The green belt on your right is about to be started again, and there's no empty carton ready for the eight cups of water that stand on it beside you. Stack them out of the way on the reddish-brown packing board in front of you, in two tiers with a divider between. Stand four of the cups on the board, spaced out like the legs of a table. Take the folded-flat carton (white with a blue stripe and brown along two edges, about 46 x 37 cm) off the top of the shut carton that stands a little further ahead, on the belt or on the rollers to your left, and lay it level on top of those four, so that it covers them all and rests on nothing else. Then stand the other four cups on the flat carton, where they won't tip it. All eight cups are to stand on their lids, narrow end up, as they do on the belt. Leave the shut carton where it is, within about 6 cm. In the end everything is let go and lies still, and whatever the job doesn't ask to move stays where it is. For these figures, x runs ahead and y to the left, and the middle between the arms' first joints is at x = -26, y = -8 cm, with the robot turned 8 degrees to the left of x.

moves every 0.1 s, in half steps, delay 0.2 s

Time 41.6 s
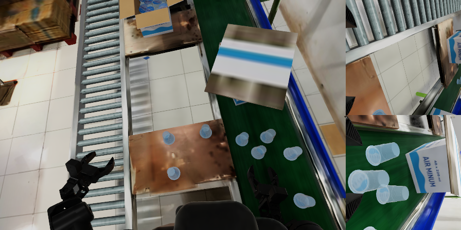C567 R565742273510543590598513482072e595671158 L384713292524556579596499471095e408693172

R611496361485550494500e498426467
R593492375485542494500e499434476
R572488396487534494500e498446482
R552488422490524497500e500460488
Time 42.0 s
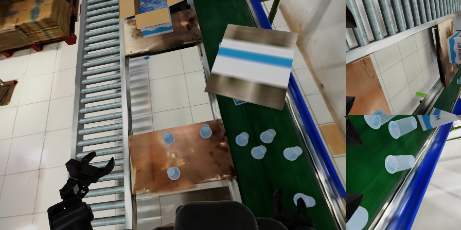C567 R590741245545551573583506445072e595656150 L384713292524556579596499471095e408693172

R530492453494514497500e499476494
R512496483498506498500e498494498
hold
hold
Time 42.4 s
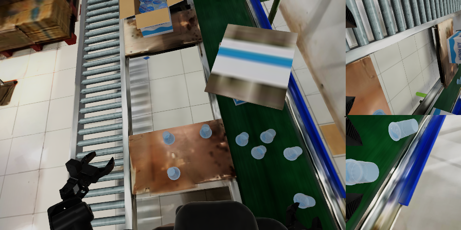C567 R599739231557553563574500433072e595648148 L384713292524556579596499471095e408693172

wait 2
R513522510e505520507
R539568539e516562528
R563596573e528590548
R559572572e522574545
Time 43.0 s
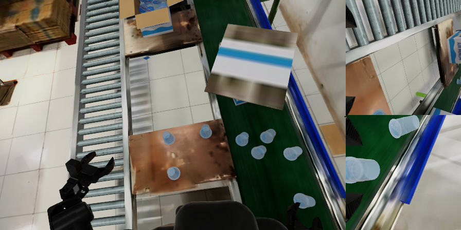C567 R602744232557554562573500432072e595651149 L384713292524556579596499471095e408693172

R529528538e511534522
R507506509
hold
hold
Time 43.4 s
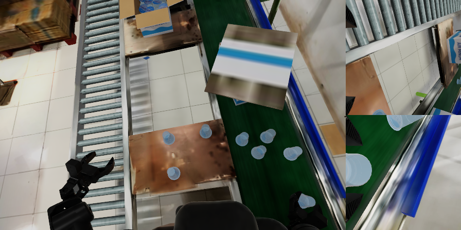C567 R611755242558553562573500432072e599663155 L384713292524556579596499471095e408693172

hold
R500500502500500500460
R500500502500500500460
R500500502500500500460
R500500502500500500478
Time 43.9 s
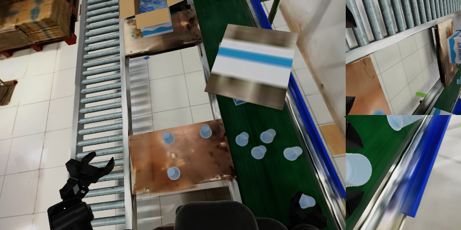C567 R611755242557553562574500432055e599663156 L384713292524556579596499471095e408693172

R500500502500500500483
R500500500500500500483
R500500500500500500483
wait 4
R493494505500498502490e502494498
R478474517501492504490e505482495
R457446535503482504490e511462491
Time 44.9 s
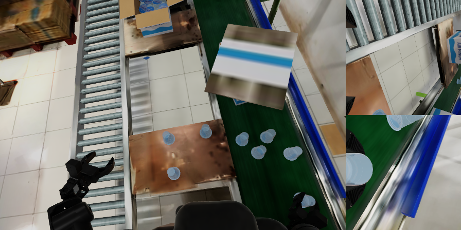C567 R610755242557553562574500432042e599662155 L384713292524556579596499471095e408693172

R439420549505476507490e515448490
R429404553507474507490e517440490
R423396552507472507490e517438492
R425402547505474507490e515442496
